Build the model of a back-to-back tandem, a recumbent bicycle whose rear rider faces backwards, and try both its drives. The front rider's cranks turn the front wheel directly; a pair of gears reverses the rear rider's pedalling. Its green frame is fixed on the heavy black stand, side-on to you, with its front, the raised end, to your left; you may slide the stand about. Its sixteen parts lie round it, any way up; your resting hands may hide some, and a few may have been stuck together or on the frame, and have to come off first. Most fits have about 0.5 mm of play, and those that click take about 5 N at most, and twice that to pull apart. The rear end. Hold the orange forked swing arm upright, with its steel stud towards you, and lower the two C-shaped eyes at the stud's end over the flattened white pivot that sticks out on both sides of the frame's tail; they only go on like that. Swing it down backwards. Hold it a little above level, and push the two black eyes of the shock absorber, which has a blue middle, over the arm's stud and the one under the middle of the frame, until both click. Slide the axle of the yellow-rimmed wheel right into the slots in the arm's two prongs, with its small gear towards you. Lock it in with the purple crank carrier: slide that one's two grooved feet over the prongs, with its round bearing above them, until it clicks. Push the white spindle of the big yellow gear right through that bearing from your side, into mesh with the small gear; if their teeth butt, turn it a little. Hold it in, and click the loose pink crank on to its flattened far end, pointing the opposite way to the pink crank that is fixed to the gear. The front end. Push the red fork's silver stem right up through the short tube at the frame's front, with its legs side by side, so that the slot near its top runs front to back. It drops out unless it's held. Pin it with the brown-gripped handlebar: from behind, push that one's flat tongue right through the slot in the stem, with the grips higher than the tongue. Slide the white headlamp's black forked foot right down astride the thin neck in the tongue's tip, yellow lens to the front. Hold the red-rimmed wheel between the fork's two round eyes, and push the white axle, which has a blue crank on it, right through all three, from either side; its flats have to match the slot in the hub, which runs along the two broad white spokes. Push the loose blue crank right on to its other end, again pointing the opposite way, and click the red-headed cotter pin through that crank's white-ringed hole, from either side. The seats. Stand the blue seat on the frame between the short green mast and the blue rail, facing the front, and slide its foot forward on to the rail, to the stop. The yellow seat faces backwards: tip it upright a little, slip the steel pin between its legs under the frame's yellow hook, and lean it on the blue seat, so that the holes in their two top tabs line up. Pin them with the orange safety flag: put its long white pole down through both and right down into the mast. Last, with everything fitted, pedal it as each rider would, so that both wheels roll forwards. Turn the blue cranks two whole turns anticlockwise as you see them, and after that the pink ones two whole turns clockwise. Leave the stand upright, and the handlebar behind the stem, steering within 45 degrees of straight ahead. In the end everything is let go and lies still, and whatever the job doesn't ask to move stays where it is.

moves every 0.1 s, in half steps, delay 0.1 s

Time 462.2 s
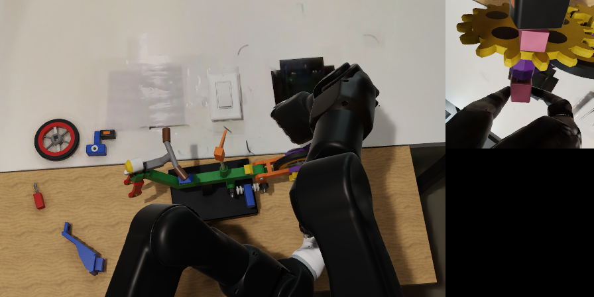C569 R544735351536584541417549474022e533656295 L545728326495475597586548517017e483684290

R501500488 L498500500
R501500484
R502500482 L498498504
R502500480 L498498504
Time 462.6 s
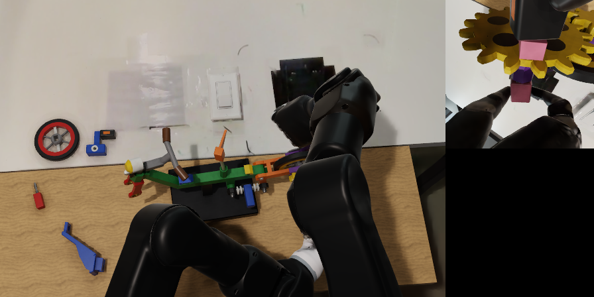C569 R544735350536583543417550475022e532654294 L546727325495476597586548516017e483684290

R504502478 L497498506
R504502474 L493498509
R504504474494502501490 L493498509
R504504474492504501490 L491500509
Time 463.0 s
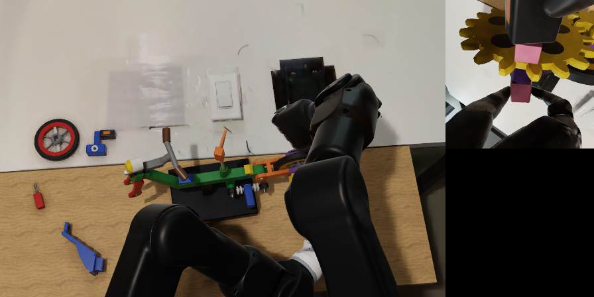C569 R544734350536582545417550475022e531653293 L546727325496476597587548516017e483684290

R504506474492504499490 L491500511
R504506474492504499490 L489500511
R504508474490502499490 L491500511
R506508474490502501490 L495498514
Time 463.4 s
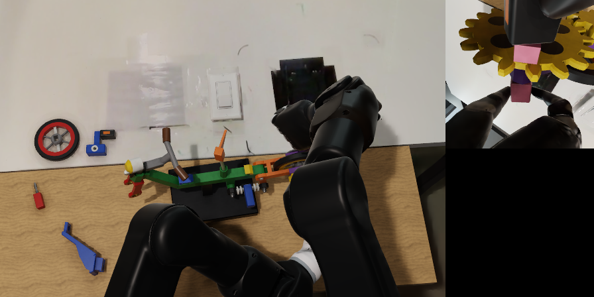C569 R544734349536581546417550476022e531652293 L546727325496476597587548515017e483684291

R506508474490502501490 L497496514
R504508474490502501490 L499496514
R505508472490502499490 L495498514
R507508472490502499490 L493500511
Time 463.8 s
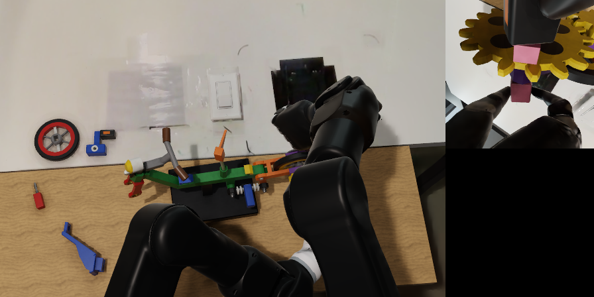C569 R544734349536581546417550476022e531652293 L546727325496476597587548515017e483684291

R507508472490504499490 L491502511
R507508472488504501490 L489502513
R507508472488504501490 L491500513
R507508471488502499490 L491498513
R505508470488502499490 L493498513
R505508472488502501490 L493498513
R505508472488504501490 L493498513
R507508471488504499490 L493498513
R507508471488502499490 L493498513
R507508472488504501490 L493498513
R505508472488504501490 L493498513
R505508470488502499490 L493498513
R505508470488502499490 L493498513
R507508472488504501490 L493498513
R507508472488504501490 L493498513
R507508472488502499490 L493498513
R505508470488502499490 L493498513
R505508472488502501490 L493498513
R507508472488504501490 L493498513
R507508471488504499490 L491498513
R505508470488502499490 L489498515
R505508470488502501490 L484498517
R507508471488504501490 L482498516
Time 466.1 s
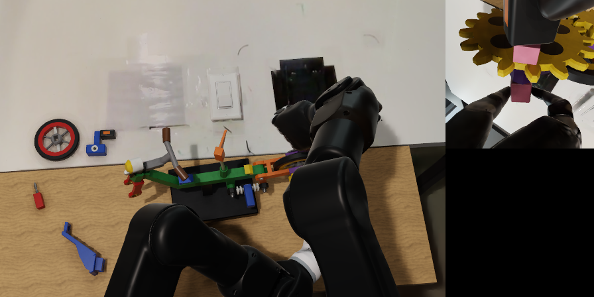C569 R544734349536581547417550476022e531652293 L546727325497476597587548515017e482684291

R507508469488504499490 L482496518
R507508469488502499490 L480496522
R507508469490502501490 L478496524
R507508467490502501490 L475496526502494502490
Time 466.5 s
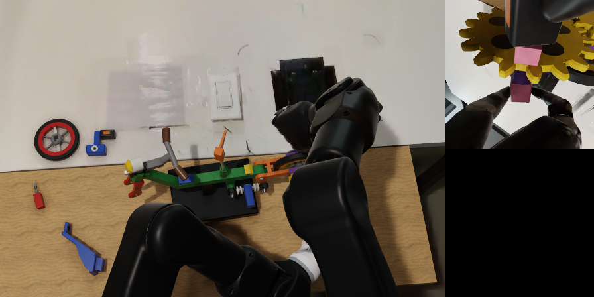C569 R544734349535581547417550476022e530652293 L546727324498477597587547513017e481684291

R507508467488504499490 L475496526504494502490
R507510467486504499490 L475496526504492502490
R507510467486504499490 L475498526504492502490
R507510467486504499490 L475498526502492502490
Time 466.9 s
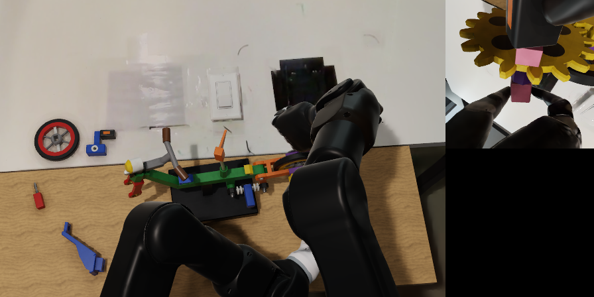C569 R544734349535581548417550476022e530651292 L546727324499477597587547512017e481684291

R507510467486504499490 L477498526502492502490
R507510467486504501490 L479496526504492502490
R507510467486504501490 L479496526504492502490
R507510467486504499490 L481496526504492502490
R507510467486504499490 L481496526502492502490
R507510467486504501490 L479496526502492502490
R507510467486504501490 L479496526504492502490
R507510467488504499490 L479496526504490502490
R507510467486504499490 L479496526502490502490
R507510467486504501490 L479498526502492502490
R507510467486504501490 L479498526504492502490
R507510467486504501490 L479496526504492502490
R507510467486504499490 L479496526504492502490
R507510467486504499490 L479496526504492502490
R507510467486504501490 L479496526504492502490
R507510467486504501490 L479496526504492502490
R507510467486504501490 L479496526504492502490
R507510469486504505490 L479496526504492502490
R507510472485502507490 L479496526504492502490
R504510474485502511490 L479496526504492502490
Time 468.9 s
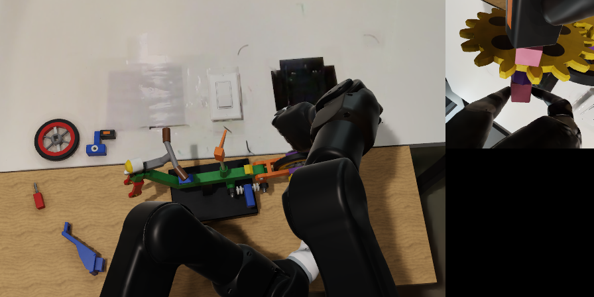C569 R544734349535581547417550476022e531651292 L546727324499477597587547512017e481683291

R506510476485502511490 L479496526504492502490
R506510476485502511490 L479496526504492502490
R506508476485502513490 L480498524504492502490
R506508476487502513490 L480498524504492502490
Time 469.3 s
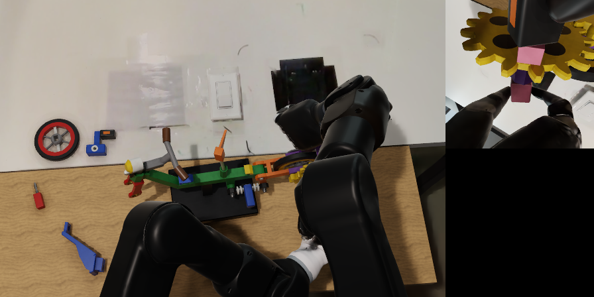C569 R544734349528585545413542475022e535651294 L546727324500477597587547512017e481683291

R506508478487502513490 L478498524502492502490
R506510476487502511490 L478498524502492502490
R506510474489502509490 L478498524502490502490
R506510474489502507490 L477498526504490502490
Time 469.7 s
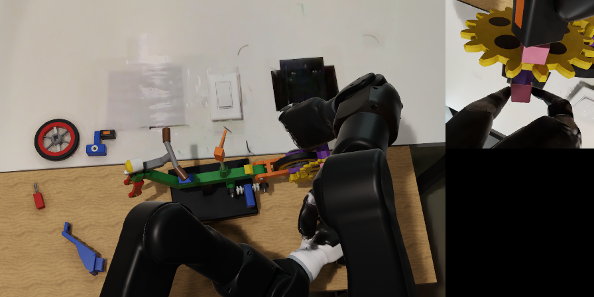C569 R544734349522587544410536475022e539651295 L546727324500477597587547511017e481683291

R506510474489500505490 L477498526504490502490
R507510472490500501490 L477498526504490502490
R507510472490502497490 L478498524504492502490
R507510472491502493490 L475498526504492502490
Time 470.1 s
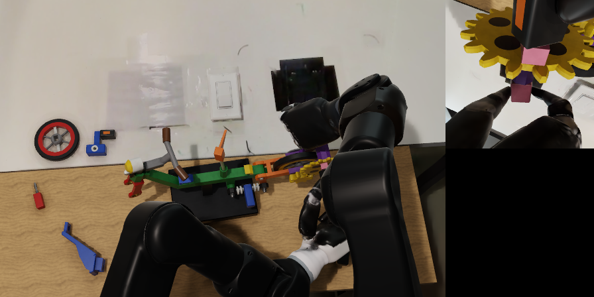C569 R544734349521587544410534475022e540650295 L546727324500477597587547511017e481683291

R505512470489502491490 L475498526504490502490
R505510470488502495490 L477498526502490502490
R505510470488502497490 L478496524502490502490
R505510470488502499490 L478496524504492502490
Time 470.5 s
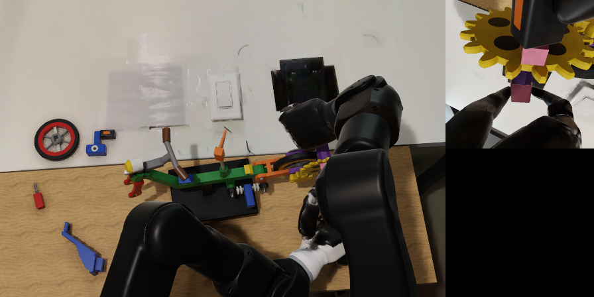C569 R544734349524586545411538475022e539650295 L546727324500478597587547511017e481683291

R505510470488502499490 L477496526504492502490
R505510470488502501490 L477496526504492502490
R505510470488502501490 L478496524504492502490
R505510470488500501490 L478496524504492502490
R505510470488500501490 L477496526504492502490
R503510470488502501490 L477496526504492502490
R503510470488502501490 L478496524504492502490
R503510470488502501490 L478496524504492502490
R505510470488502501490 L477496526504492502490
R505510470488502501490 L477496526504492502490
R502510478488502499490 L480496524504492502490
R501510486488502497490 L482498524504492502490
R501508492488502495490 L482498524504492502490
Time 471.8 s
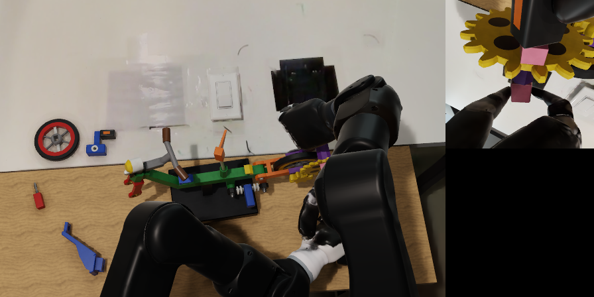C569 R544734349525586544411538476022e539651295 L546727325499477597587547512017e481683291

R500508498491500493490 L484498523504492502490
R500508500495500493490 L486500519502492502490
R500506502497500494490 L489500515502494502490
R502504504497500492490 L491502511502494502490
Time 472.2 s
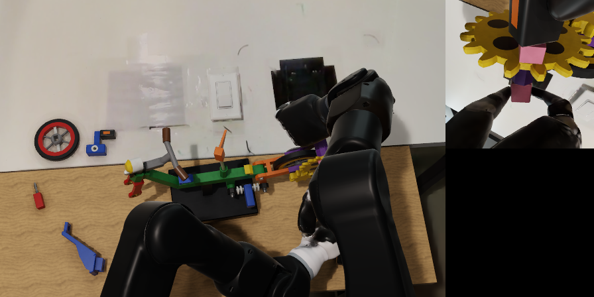C569 R544734350528586542412541475022e537652295 L545727326498477597587547513017e481683291

R501502508499500492490 L493502511
R501504506499500488490 L491502509
R502504502502500482490 L489502507
R500502498502500480490e459514490 L487504507
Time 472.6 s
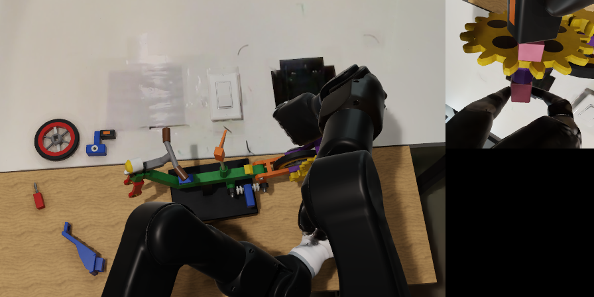C569 R544735351535585541415547475022e534654295 L545727327496477597587548515017e481684291

R498500498502500482490 L487502505
R498500500500498500490 L493498505
R496500500496498520490 L499496508
R502500500495500530490 L501494508
